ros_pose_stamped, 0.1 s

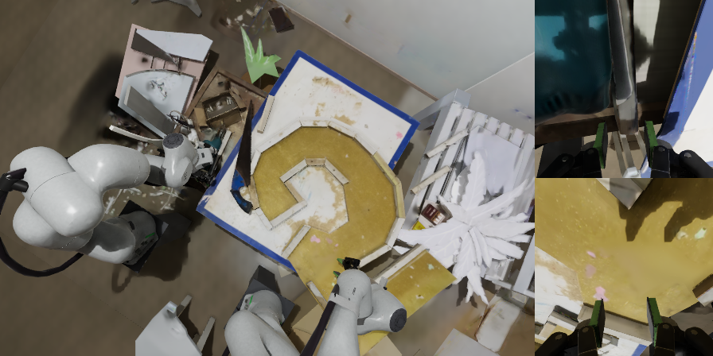R 308 -457 180, 6 32 -94, -96 -24 -14, 46. L 309 189 60, -22 -25 -94, 12 -97 23, 42. Camera 377 -93 1359, 7 4 -100, 53 -85 0
right_pose: {position: {x: 0.3080, y: -0.4572, z: 0.1804}, orientation: {x: -0.785, y: 0.597, z: 0.077, w: 0.149}}
right_gripper: {position: 0.0464}
left_pose: {position: {x: 0.3089, y: 0.1893, z: 0.0599}, orientation: {x: 0.984, y: 0.045, z: -0.116, w: 0.124}}
left_gripper: {position: 0.0416}

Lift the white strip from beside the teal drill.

right_pose: {position: {x: 0.3336, y: -0.4188, z: 0.1902}, orientation: {x: -0.811, y: 0.563, z: 0.065, w: 0.147}}
right_gripper: {position: 0.0461}
left_pose: {position: {x: 0.3137, y: 0.1833, z: 0.0483}, orientation: {x: 0.983, y: 0.045, z: -0.119, w: 0.129}}
left_gripper: {position: 0.0421}
